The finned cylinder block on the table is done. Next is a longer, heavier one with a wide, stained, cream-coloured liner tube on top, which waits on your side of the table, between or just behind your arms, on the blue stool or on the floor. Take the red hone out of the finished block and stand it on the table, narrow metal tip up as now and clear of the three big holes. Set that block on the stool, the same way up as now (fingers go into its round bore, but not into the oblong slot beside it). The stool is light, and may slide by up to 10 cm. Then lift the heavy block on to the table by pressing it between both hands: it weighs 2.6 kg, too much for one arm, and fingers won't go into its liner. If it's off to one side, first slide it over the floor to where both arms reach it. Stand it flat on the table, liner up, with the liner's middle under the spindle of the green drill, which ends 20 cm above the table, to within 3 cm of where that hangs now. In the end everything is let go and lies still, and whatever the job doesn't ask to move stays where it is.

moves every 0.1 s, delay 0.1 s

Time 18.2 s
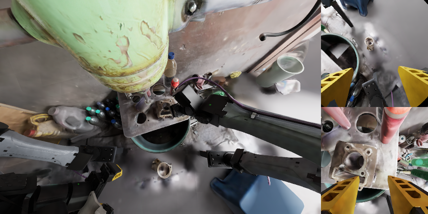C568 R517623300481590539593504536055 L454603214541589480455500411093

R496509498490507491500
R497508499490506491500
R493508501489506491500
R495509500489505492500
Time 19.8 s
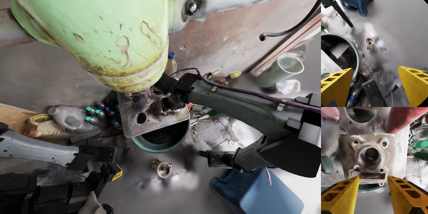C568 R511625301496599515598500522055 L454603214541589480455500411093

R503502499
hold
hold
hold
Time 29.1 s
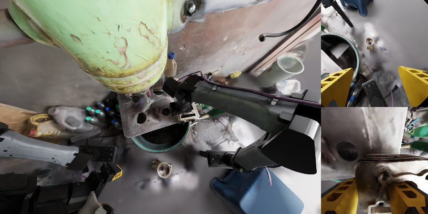C568 R529630294505600500597496522048 L454603214541589480455500411093

R527449517518502507490
R530452518518503506490
R539455515517505505490
R533454516517505504490
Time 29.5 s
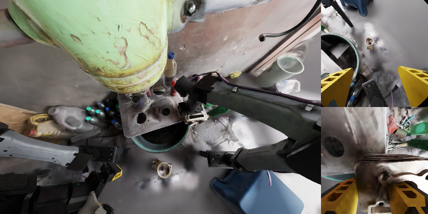C568 R537629293503600500598497519048 L454603214541589480455500411093

R535455516517505503490
R536457517518504503490
R543459515517505502490
R536459516517505501490
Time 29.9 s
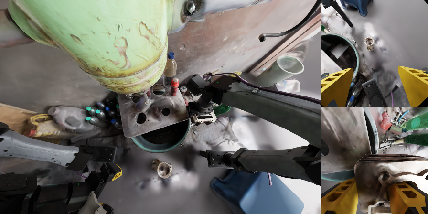C568 R548628292502600500599498512048 L454603214541589480455500411093

R537460517517504500490
R539461516517504500490
R546462513517505499490
R539463515517504499490
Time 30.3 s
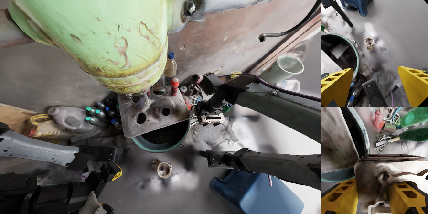C568 R559627292501600501600499505048 L454603214541589480455500411093

R539463515517504497490
R541464515516503497490
R548465513516504496490
R542465514516504495490
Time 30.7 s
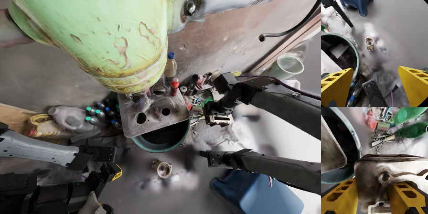C568 R570626292500600501600500497048 L454603214541589480455500411093

R542466512516503494490
R544466512515503494490
R551466511516504494490
R544466512516503493490
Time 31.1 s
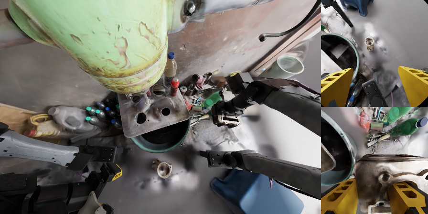C568 R581626291499600502599501490048 L454603214541589480455500411093

R544466510515502492490
R545466510515502491490
R552467509514504491490
R547467509514503489490
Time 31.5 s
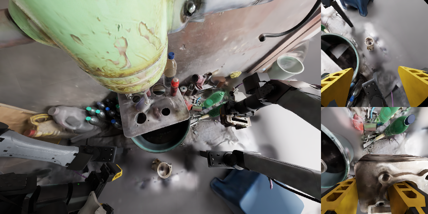C568 R594626290499600502598502482048 L454603214541589480455500411093

R547467507514502489490
R549467505513502488490
R555468503513503488490
R549468505513503487490
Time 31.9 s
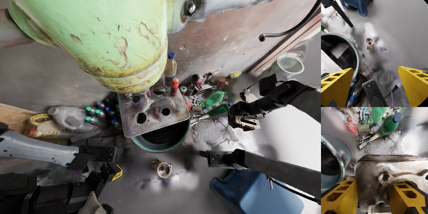C568 R603626288498600503597502477048 L454603214541589480455500411093

R548469502512502486490
R550469500512502486490
R556470497512503486490
R551470499511503485490
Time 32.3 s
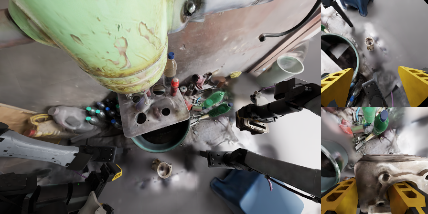C568 R613626284498600504595503470048 L454603214541589480455500411093

R550472497510502484490
R550473494509502484490
R555475489509503484490
R551475492508503483490
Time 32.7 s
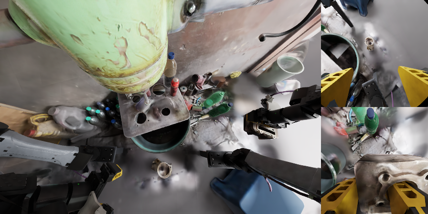C568 R622626278498600505593504464048 L454603214541589480455500411093

R548477489507502483490
R548478485506502483490
R551480479506503483490
R548478483505503482490
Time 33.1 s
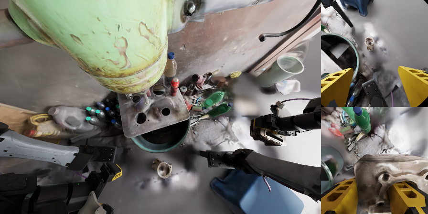C568 R630628268498600506590504457048 L454603214541589480455500411093

R546479481504502482490
R545480477504502482490
R547481471503503482490
R544480475502503481490
